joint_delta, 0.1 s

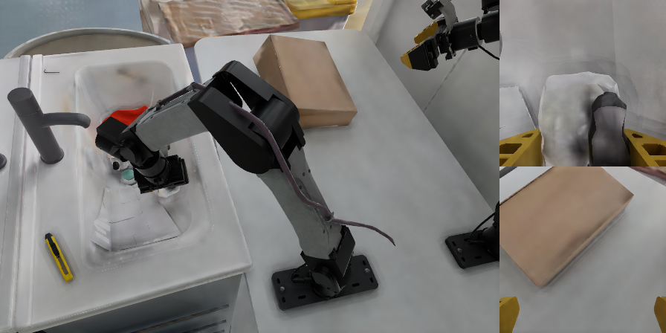R joints -3 92 77 -38 -32 -33, 417 -125 214, 55 51 -66, 67 -74 -2, 94. L joints 49 127 81 -40 20 47, 312 468 -34, 30 -16 -94, -1 -99 16, 50. Camera -169 448 670, 56 -21 -80, -23 -97 9

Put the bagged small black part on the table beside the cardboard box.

R500500500500500500501 L499407569391499498495
